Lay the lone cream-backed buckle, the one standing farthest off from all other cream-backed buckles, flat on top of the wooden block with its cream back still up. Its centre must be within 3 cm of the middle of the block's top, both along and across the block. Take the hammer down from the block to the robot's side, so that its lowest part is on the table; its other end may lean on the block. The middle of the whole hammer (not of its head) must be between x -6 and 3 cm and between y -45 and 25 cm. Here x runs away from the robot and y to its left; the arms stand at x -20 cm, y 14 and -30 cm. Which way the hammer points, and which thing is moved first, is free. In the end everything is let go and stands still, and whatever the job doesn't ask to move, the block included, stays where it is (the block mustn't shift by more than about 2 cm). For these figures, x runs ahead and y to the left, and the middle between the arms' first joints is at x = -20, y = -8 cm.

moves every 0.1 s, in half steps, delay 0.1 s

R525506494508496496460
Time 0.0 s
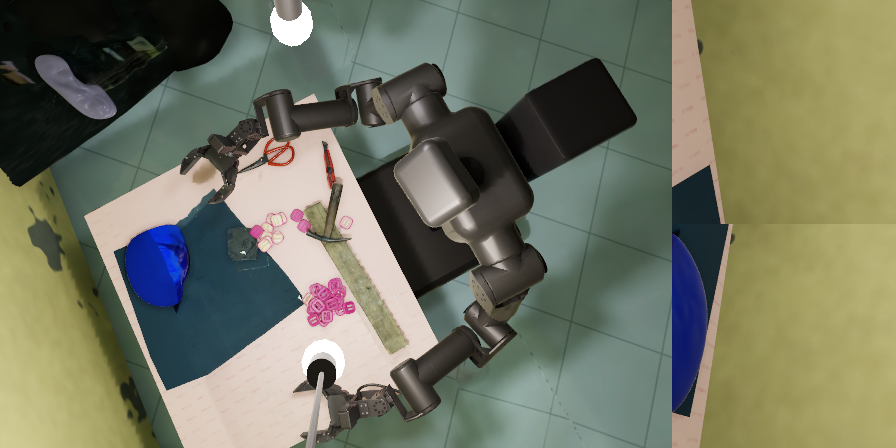C583 R399831313430526434432500573108e528826375 L471830166404524483482500598109e601824226

R550512492517492491460
R564514487522490489465
R567514487522490489480
R568516485522488489495e501484547
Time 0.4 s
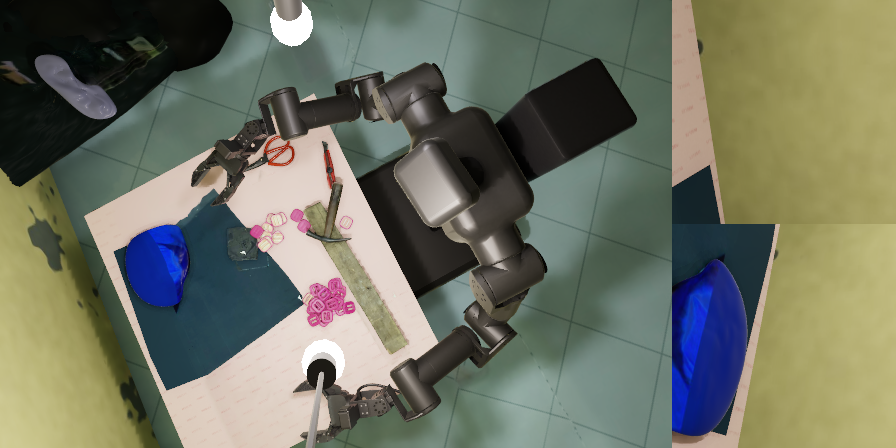C583 R411834311436541435427496569069e529825380 L471830166404524483482500598109e601824226

R567514487522488489500e495482545
R567516487523488490500
R568514485520490491500
R567514487520490491500
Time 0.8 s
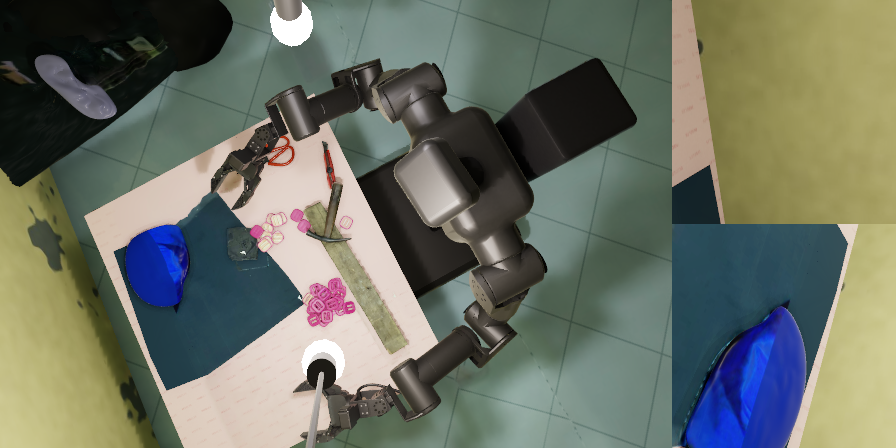C583 R425838308445556438422492562069e528822386 L471830166404524483482500598109e601824226

R565514486522488489500
R565512486522488489500
R564508484520488491500
R567510484520488491500
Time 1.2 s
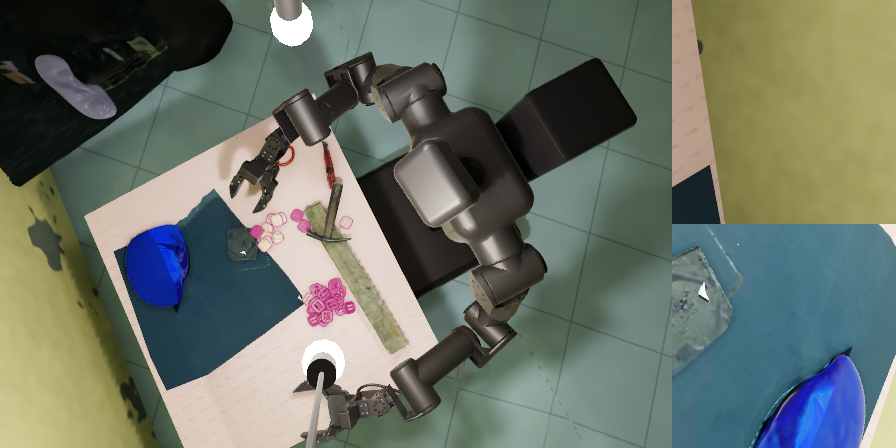C583 R439841306455570444417490555069e523819389 L471830166404524483482500598109e601824226

R565512483520488491500
R565510483520488491500
R563512489524492489500e387410545
R568508498530492488500e373396534
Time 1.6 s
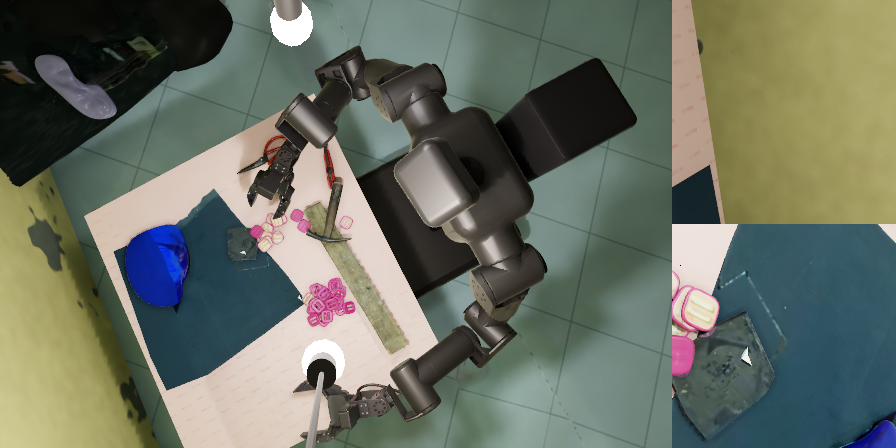C583 R450845302463577448412490547069e514814392 L471830166404524483482500598109e601824226

R587506500534490483500e374402514
R600504503538488482500e374398501
R605504507542488480500e375392493
R605506512545488479500e380392481
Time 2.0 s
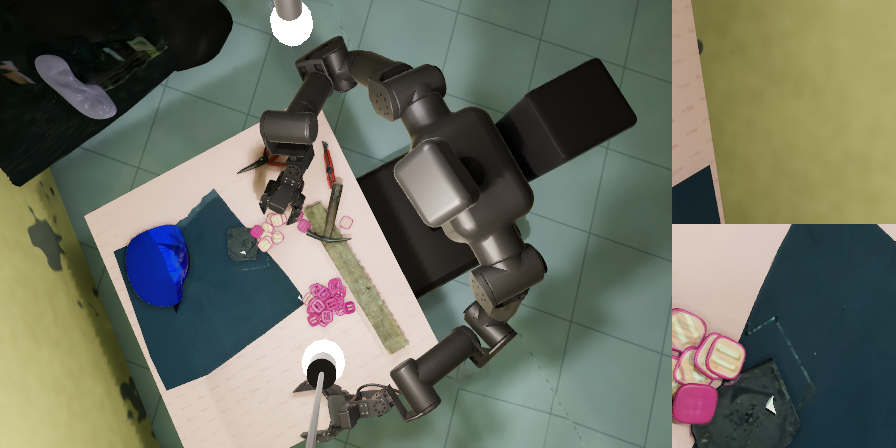C583 R462848297472585455409490539069e500804392 L471830166404524483482500598109e601824226

R599512520545488479500e391400470
R591518524545490482500e407414456
R576520517540490486500e427436447
R561518500530488488500
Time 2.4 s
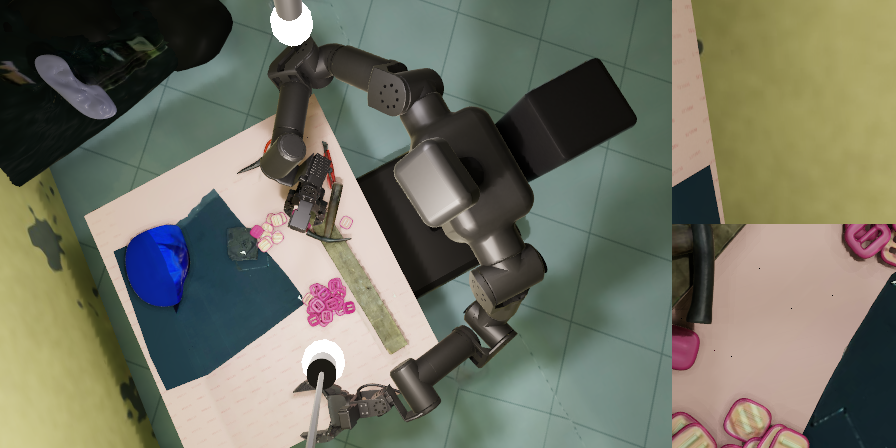C583 R481850299486596476405494530069e486792386 L471830166404524483482500598109e601824226

R557514489523488490500
R535510492514494496500
R529510492511494496500e475470470
R533512493512494494500e473464466
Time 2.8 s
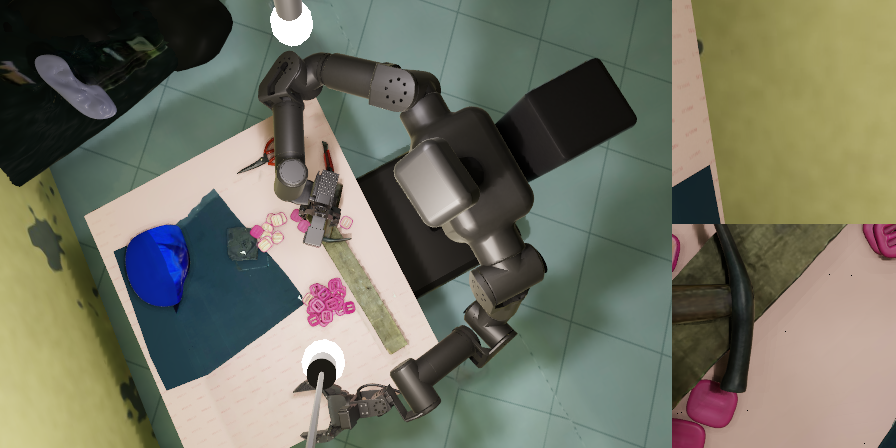C583 R490853297493599487403497524069e479788376 L471830166404524483482500598109e601824226

R531510494511494496500
R521508496508496496500
R514512498508496496500e486476476
R508516499507498498500e483470476
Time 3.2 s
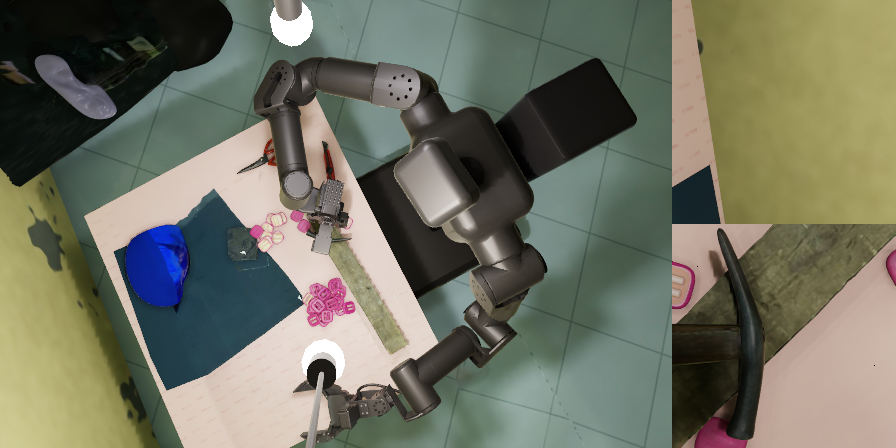C583 R496855297498600494402499521069e476784371 L471830166404524483482500598109e601824226

R501512498507498501500
R504512501507498498500
R507512498505498497500
R507514501505498497500e488476480
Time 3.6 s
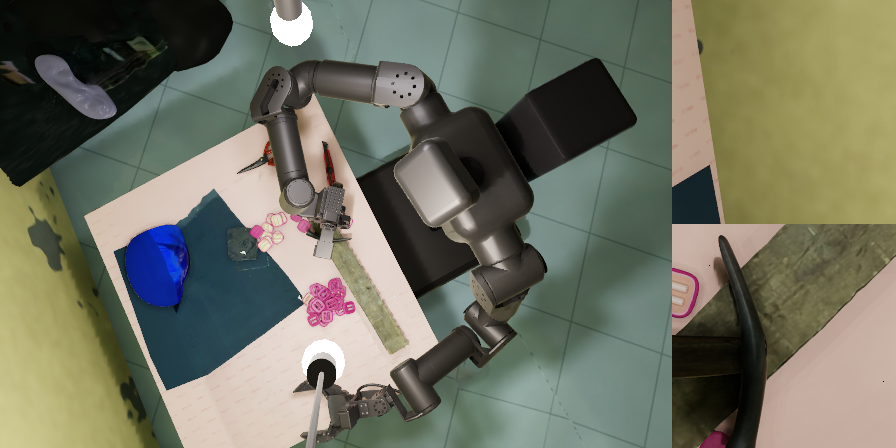C583 R497858296499600498402499519069e474780366 L471830166404524483482500598109e601824226

R508512499505496497500e486470479
R496504499
R496502499
hold
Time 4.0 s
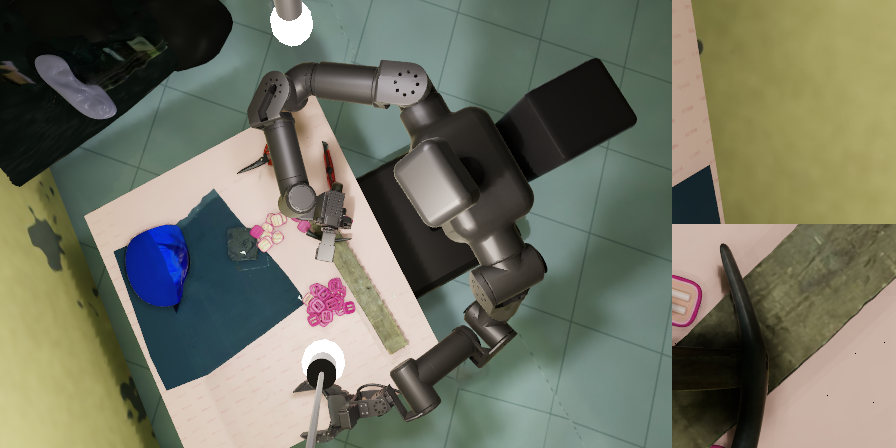C583 R498859296501600500402501518069e473778364 L471830166404524483482500598109e601824226

hold
hold
R500516500499502502488
R502528501499504502488
R506528502501506498491
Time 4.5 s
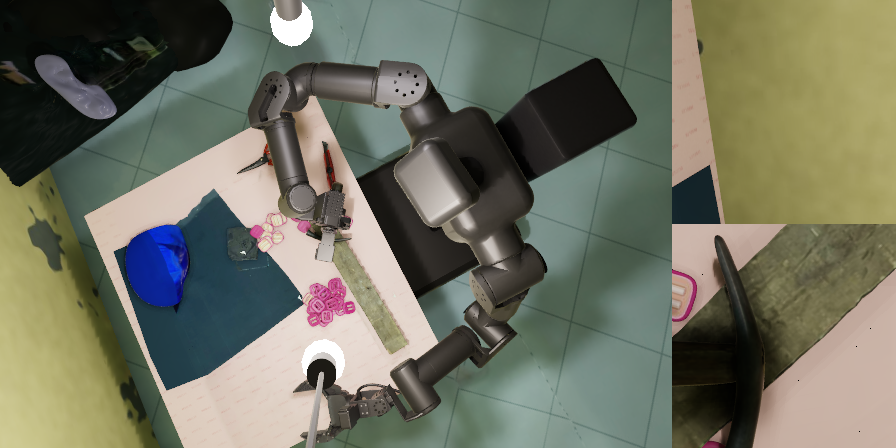C583 R498862296499600500402500518061e473779364 L471830166404524483482500598109e601824226

R502514501e498494496
R500512500e495490496
R497512500
R502516501
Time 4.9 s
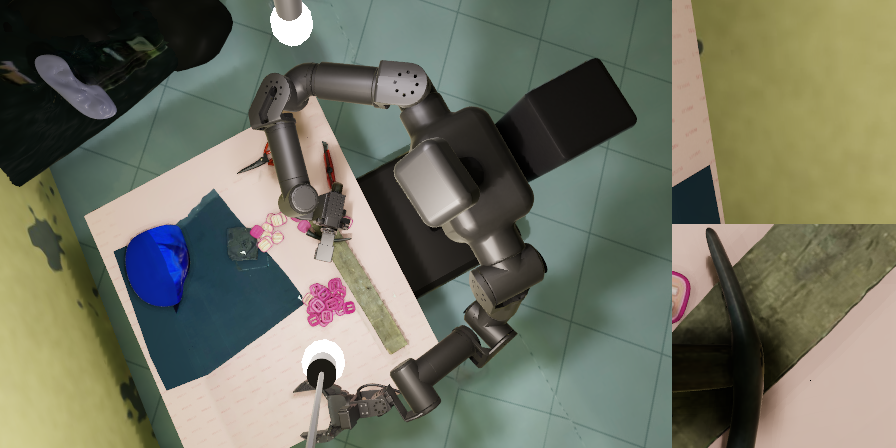C583 R498865296500600500402500520058e473779364 L471830166404524483482500598109e601824226

R503516500
R503516500
R501516498
R502510501500500500460
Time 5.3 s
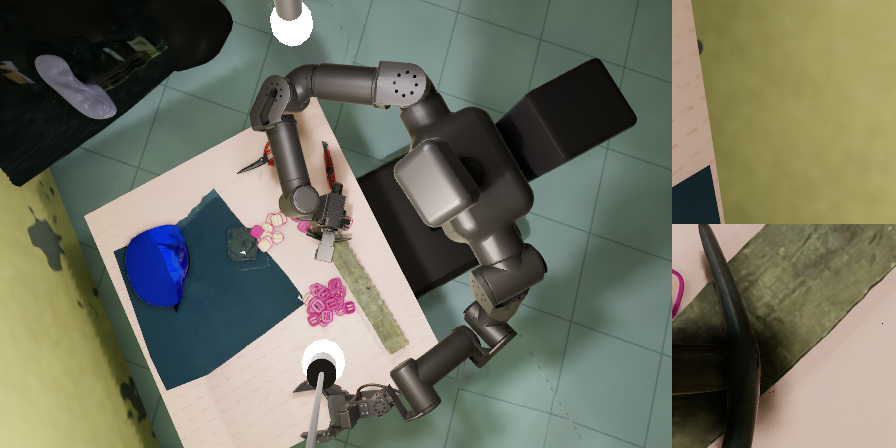C583 R498868296500600500402500520058e474781364 L471830166404524483482500598109e601824226

R502502501500500500460
R502500501500500500460
R502500501500500500471
R502500501500500500474
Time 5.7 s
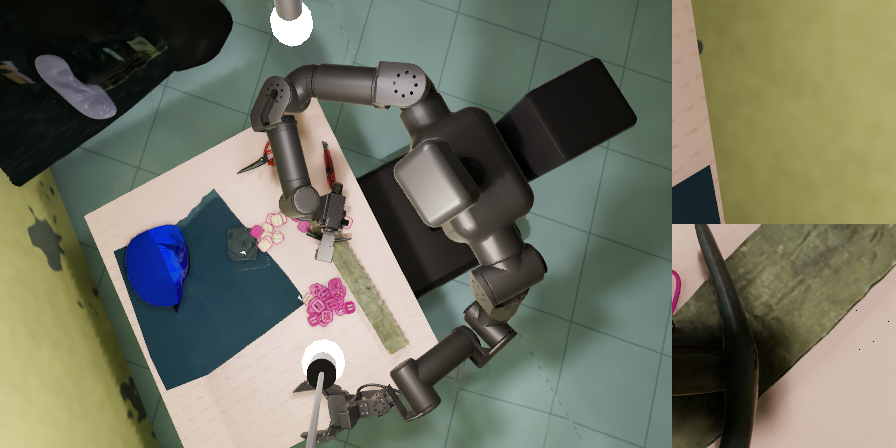C583 R498869296500600500402500520027e474781364 L471830166404524483482500598109e601824226

R500500500500500500474
R500500500500500500474
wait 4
R504472498500496500490
R508442496500492500490
R528442487499480502490
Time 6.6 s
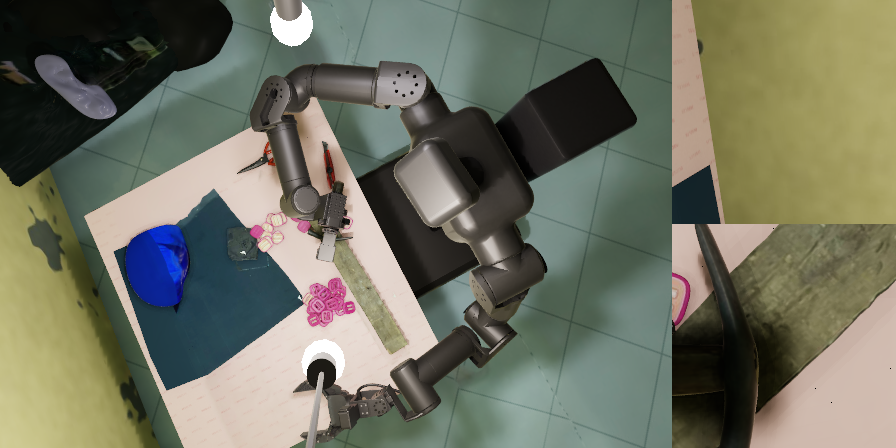C583 R500864297501600501402501518027e473779362 L471830166404524483482500598109e601824226

R548458482499468502490
R543478488498476499490
R541492487500478500490e494480459
R557498484500472500490e496482443
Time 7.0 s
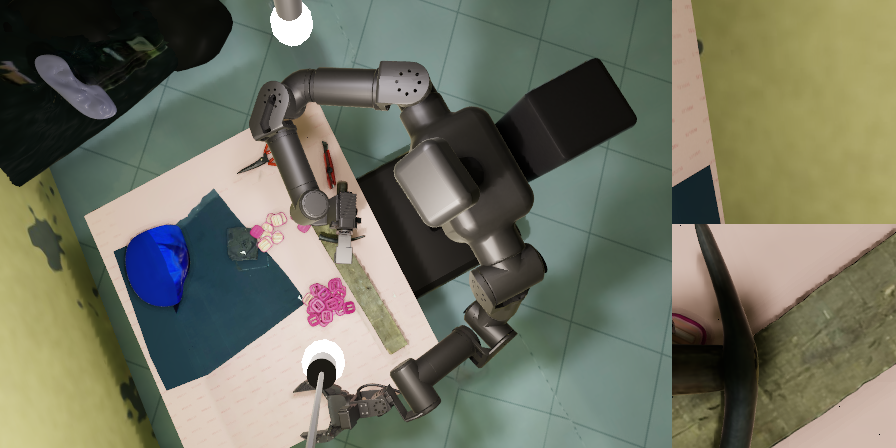C583 R508859294500600501400500501027e472776355 L471830166404524483482500598109e601824226

R569496478499466502490
R567498480499466502490
R569502481500464500490
R569506481500464500490e516496423
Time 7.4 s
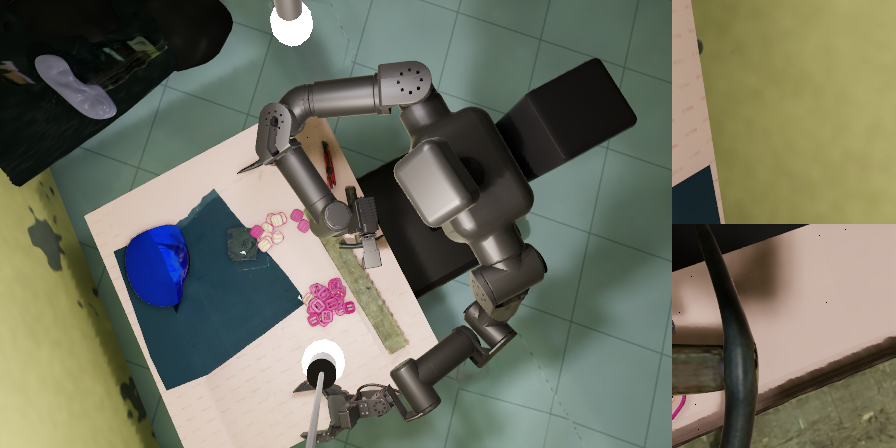C583 R522859290500600500403500476027e473776343 L471830166404524483482500598109e601824226

R559526483500466500490e521508432
R544544487499466502490
R527532496500482500490
R514532501501492498490
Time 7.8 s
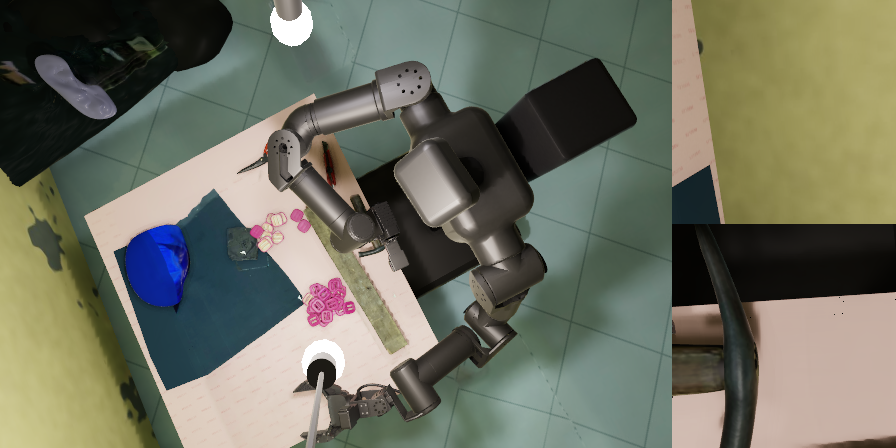C583 R532865288500600500410500457027e477779333 L471830166404524483482500598109e601824226

R501540498
R506542499501496498490
R507526501
R504520501e505504494
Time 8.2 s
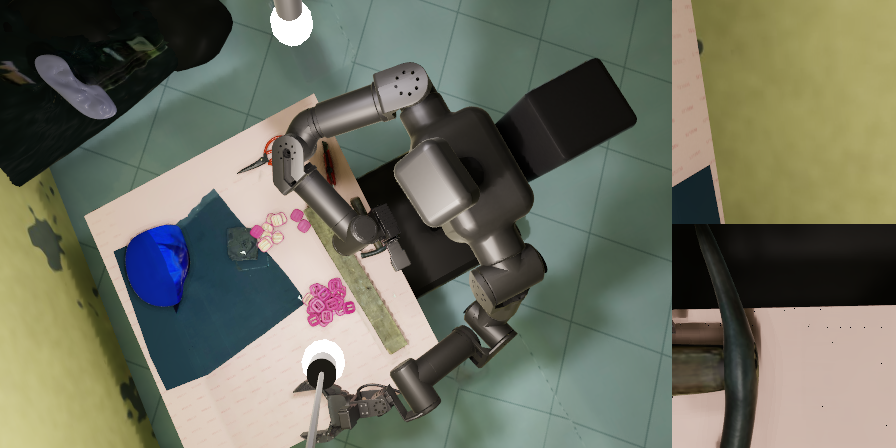C583 R532872288500600500411500455027e479784332 L471830166404524483482500598109e601824226

R501520498e502500494
R498518499
R500516497
R501516498
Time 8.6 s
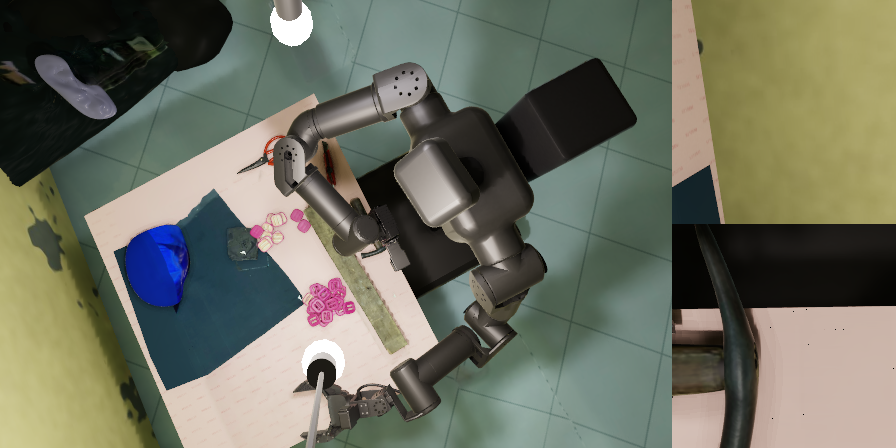C583 R532876288500600500411500454027e479785332 L471830166404524483482500598109e601824226

R501514498
R502514501
R502512501
R500506500e501494493
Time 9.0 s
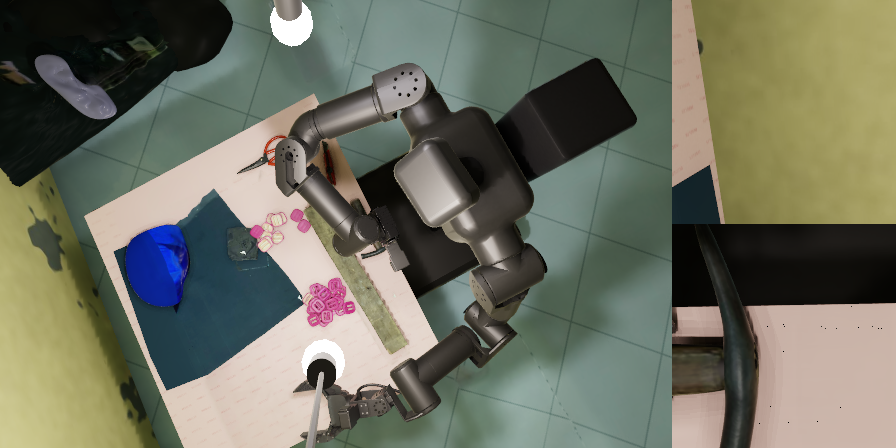C583 R532878288500600500411500454027e480787332 L471830166404524483482500598109e601824226

Re499492492
hold
hold
hold
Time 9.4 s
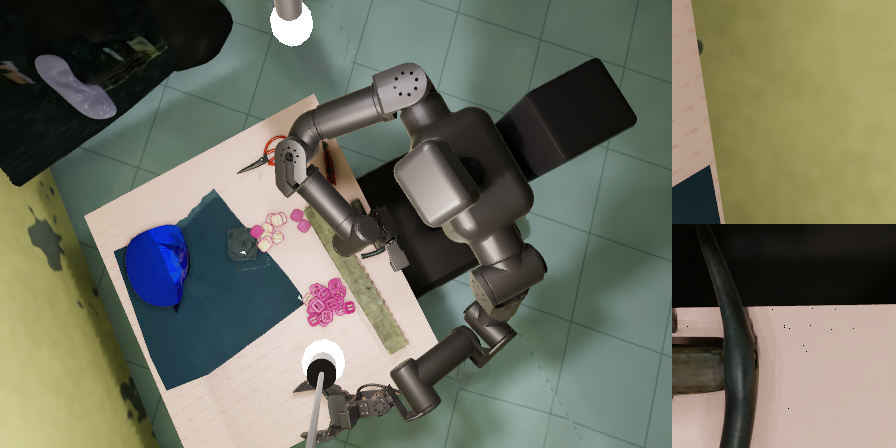C583 R532878288500600500411500454027e480786332 L471830166404524483482500598109e601824226

R500502500502500501530
R500502500502500501530
R500502500500500500526
R498500499499500502511
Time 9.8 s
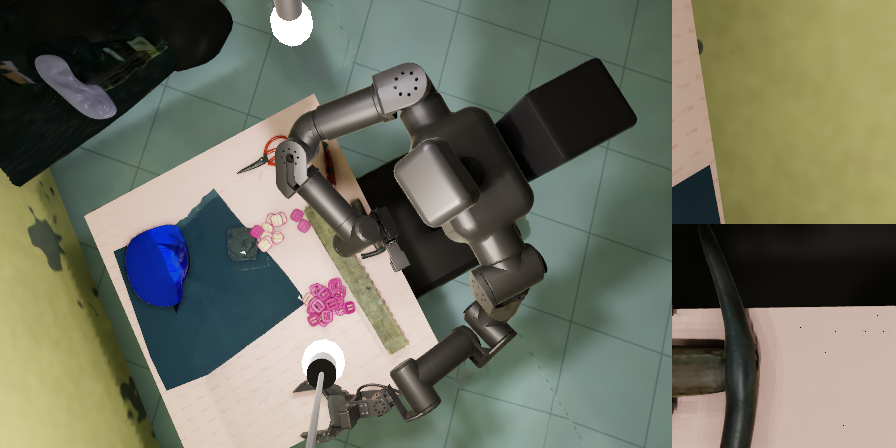C583 R532879288500600501411500454053e480786331 L471830166404524483482500598109e601824226

hold
hold
hold
hold
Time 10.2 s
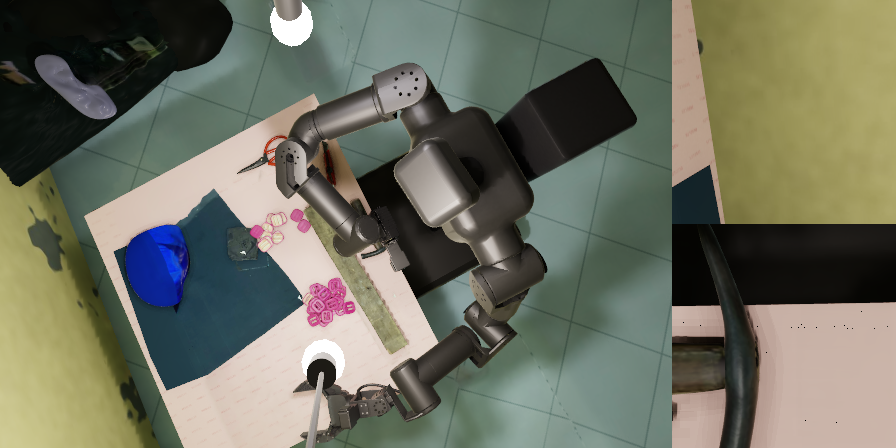C583 R532879288500600500411500454056e480785331 L471830166404524483482500598109e601824226

R500472500500500500515
R500442500500500500515
R495432496497510500511
R491436495497522500500
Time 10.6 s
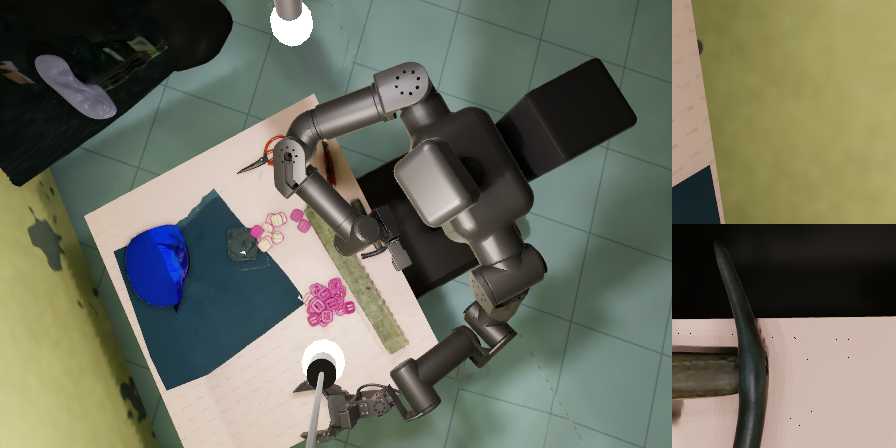C583 R533870288500600501410501457069e478781332 L471830166404524483482500598109e601824226

R483446502499532502500
R478454505499536502500
R469468513499538502500
R462476518499538502500
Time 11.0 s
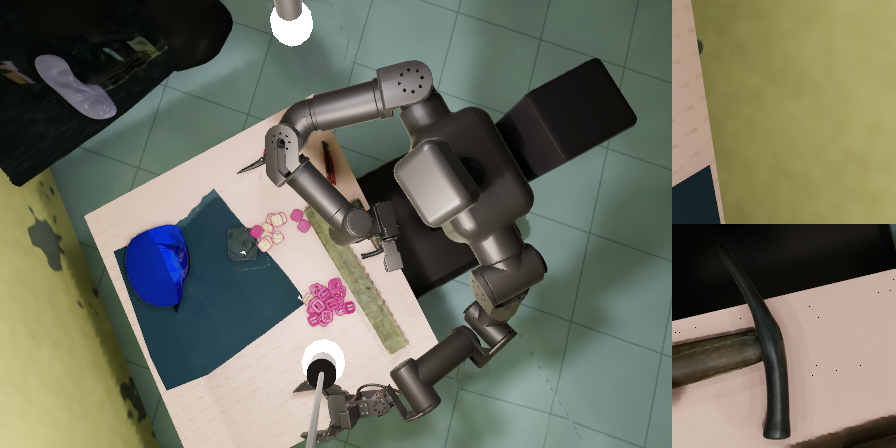C583 R529860290500600500402500481070e474774338 L471830166404524483482500598109e601824226

R460486524500538500500
R457494525500540500500e484474562
R457500525500540500500e487474561
R455500528500538503500
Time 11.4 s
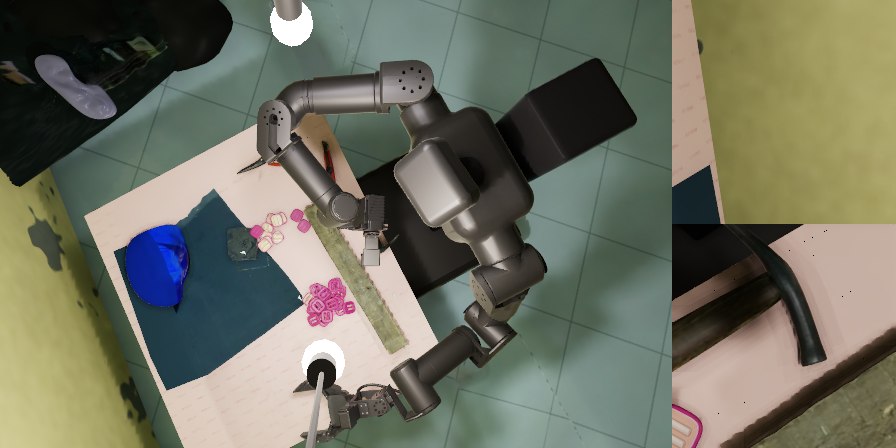C583 R521859294500600500400500509070e471772351 L471830166404524483482500598109e601824226

R459510529500538500500
R463518527501538498500
R471530523501540498500e504506547
R479540517500540500500e507512536
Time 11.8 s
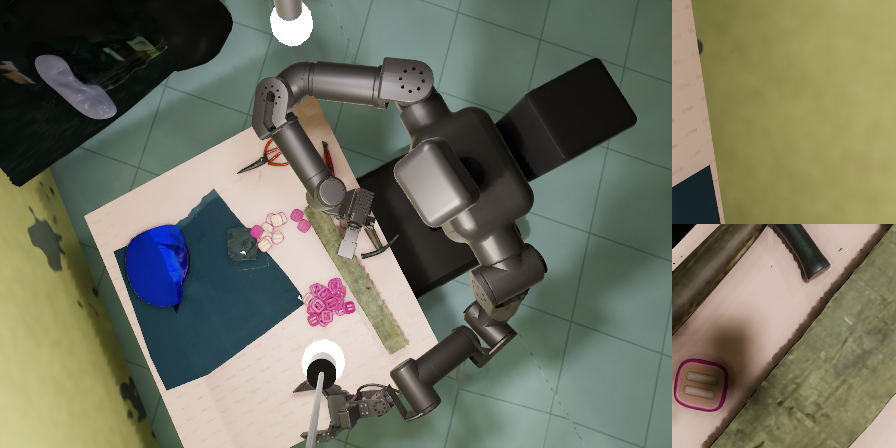C583 R513862299500600500407500537070e471772362 L471830166404524483482500598109e601824226

R489542514502534501500
R498538509501528498500
R501532506501524498500
R499518504500514500500
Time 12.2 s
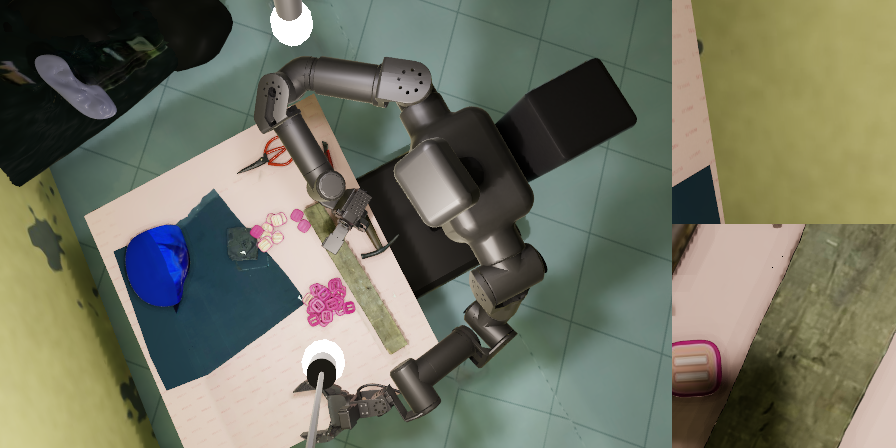C583 R512869300500600500418500557070e472775367 L471830166404524483482500598109e601824226

R500516503500510500500
R499516502500512500500e500502497
R500518503502512501500e500502497
R498516503502512501500
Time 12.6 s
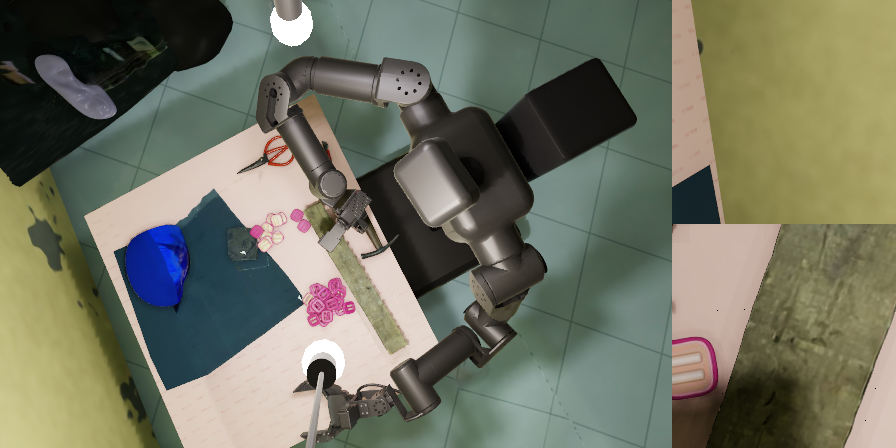C583 R512872300500600500422500563070e473777368 L471830166404524483482500598109e601824226

R500516503500512500500
R500516503500512500500
R500512503500508500500
R499506502
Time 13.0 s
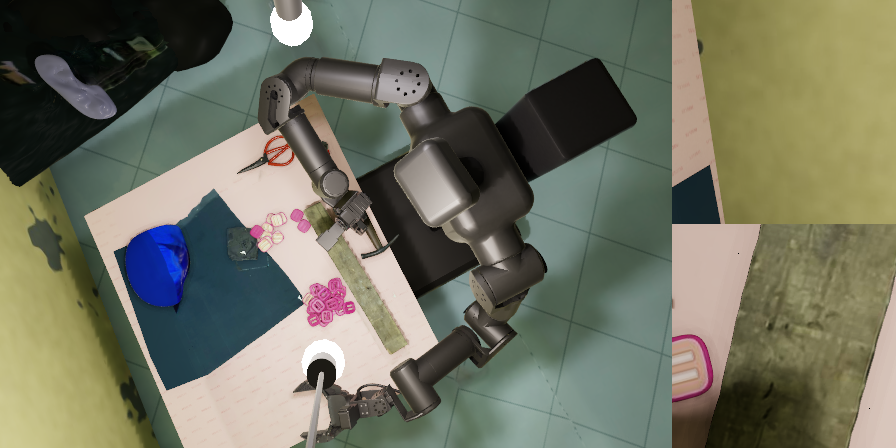C583 R512875300500600500427500569070e473778368 L471830166404524483482500598109e601824226

Re497494495
Re497492495
hold
hold
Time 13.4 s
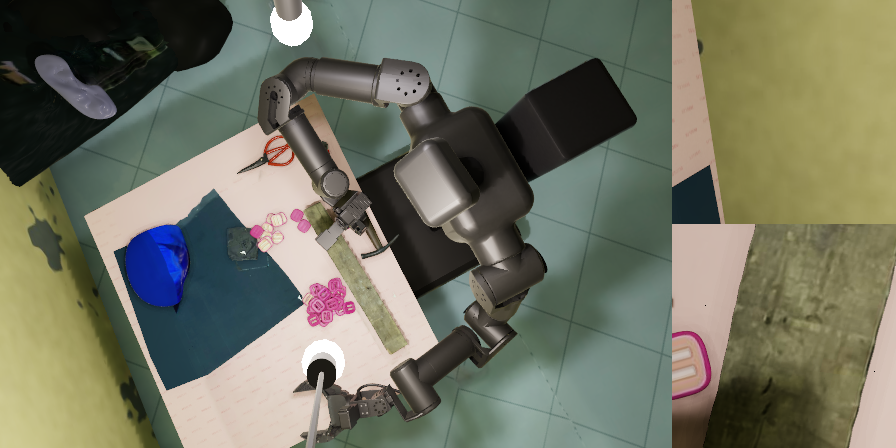C583 R512875300500600500428500569070e473778367 L471830166404524483482500598109e601824226

hold
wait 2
R498506499500498500489
R498512499501496498489
R498510499500498500491
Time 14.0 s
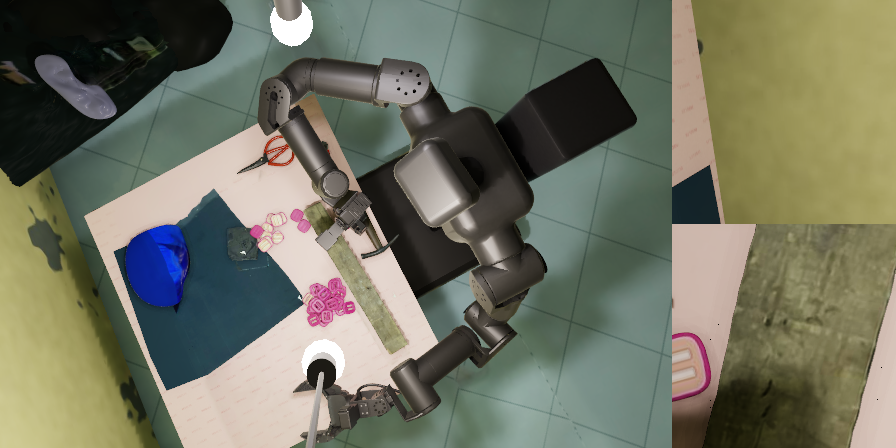C583 R512876300501600500427500568062e473778367 L471830166404524483482500598109e601824226

R497510498502498501500
R500514497500496500500
R500512497
R499512502
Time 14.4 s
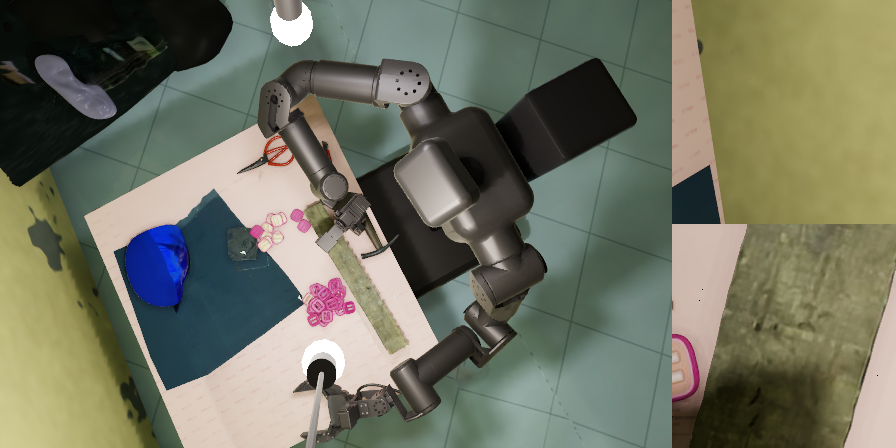C583 R511878299500600500426500567059e473779365 L471830166404524483482500598109e601824226

R500514500
R502512501
R502510501
R500510500
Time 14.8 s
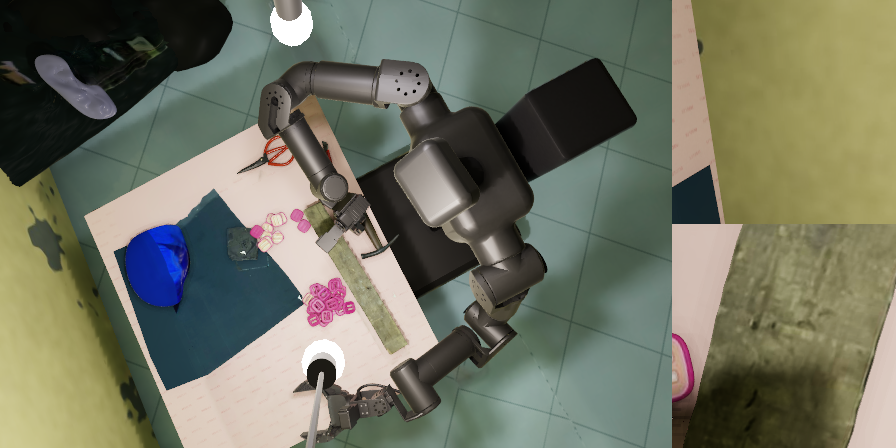C583 R511880299500600500426500567059e473779365 L471830166404524483482500598109e601824226

R500510500
R500510500
R500500500
hold
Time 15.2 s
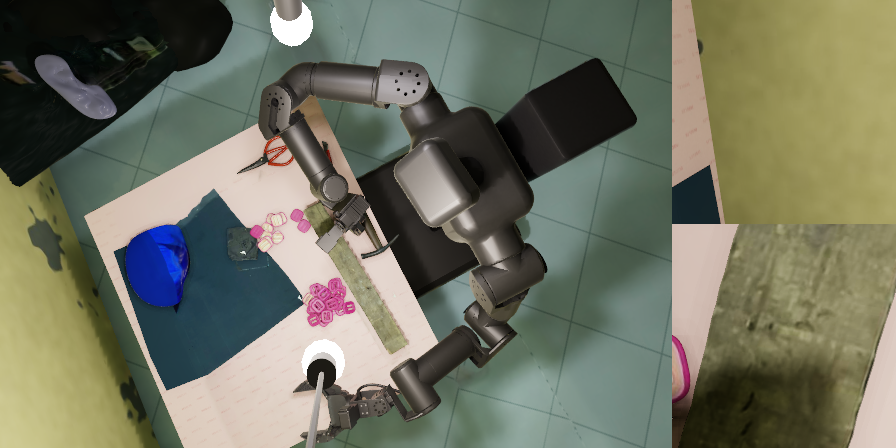C583 R511881299500600500425500567059e473780365 L471830166404524483482500598109e601824226

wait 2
R500498500500500500492
R500494500500500500492
R500496500500500500465
R498498499500500500469
R497500500500500500478
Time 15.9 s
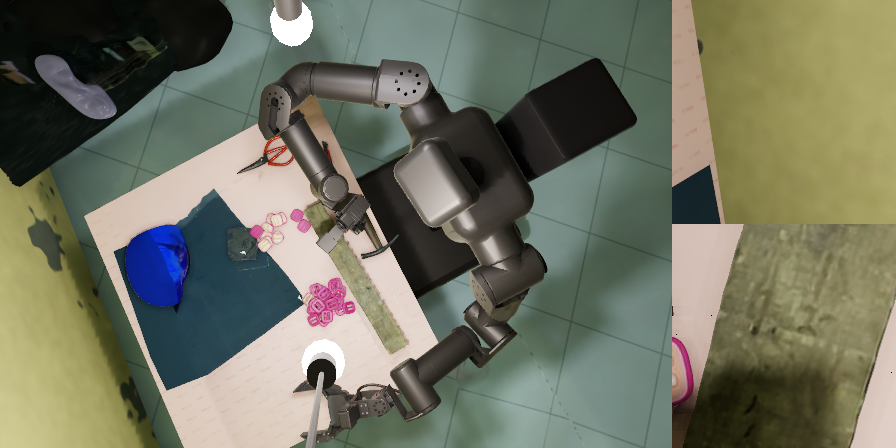C583 R512880299500600499425501566038e473779365 L471830166404524483482500598109e601824226

R499502502500500500486
R499502502500500500486
R499502502500500500486
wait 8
R499474502
R499446502
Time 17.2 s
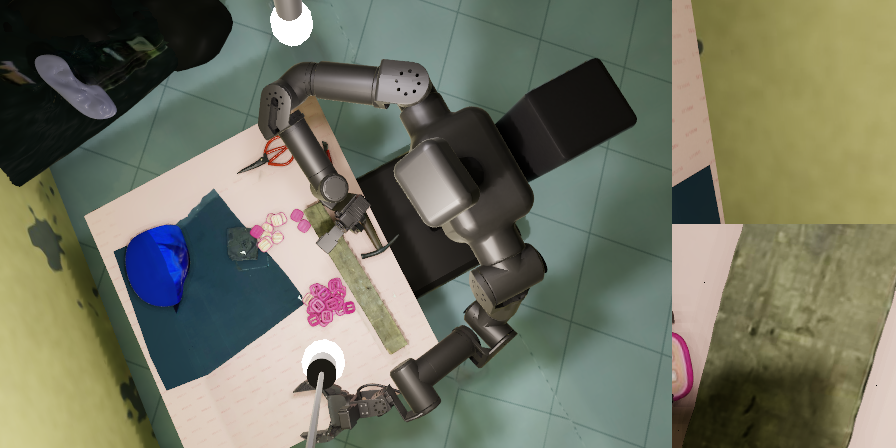C583 R512878300501600500425500567038e473778365 L471830166404524483482500598109e601824226

R497414490499502502490
R497398485499504502490
R498418458496506502490
R501444434496508502490
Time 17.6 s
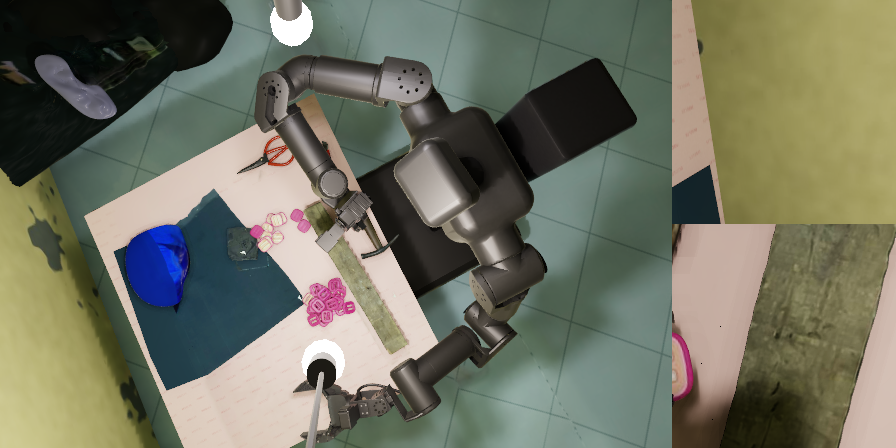C583 R512862297500600501428500569038e471773364 L471830166404524483482500598109e601824226

R507472427
R506488425499504502490e495482419
R506496428500506500490e498480419
R503498428500506503490
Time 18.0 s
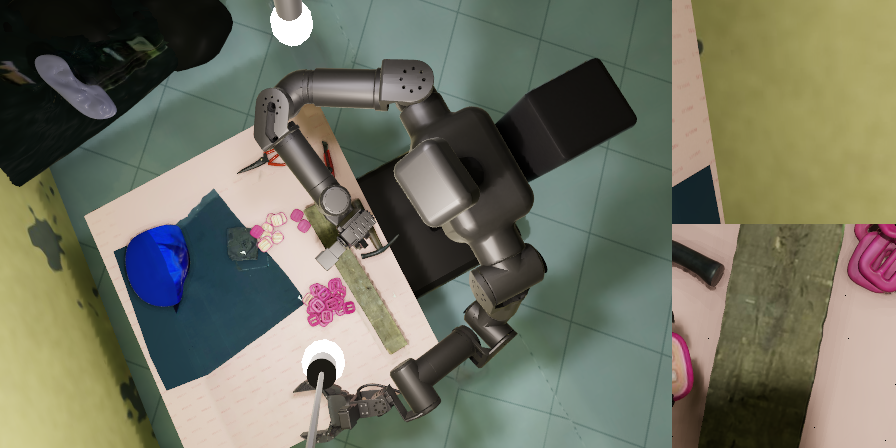C583 R514858282501600500431500572038e471771351 L471830166404524483482500598109e601824226

R505500430499506502490
R509498428500504500490
R509500428500506500490e515496433
R509502428497506500490e518496435
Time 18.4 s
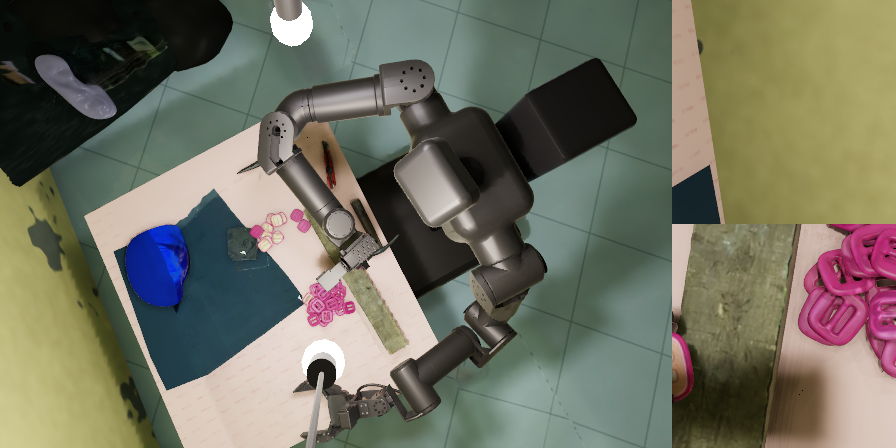C583 R515858268501600501434500575038e473770338 L471830166404524483482500598109e601824226

R502500458
R502512468500504500490
R503520464
R507522465
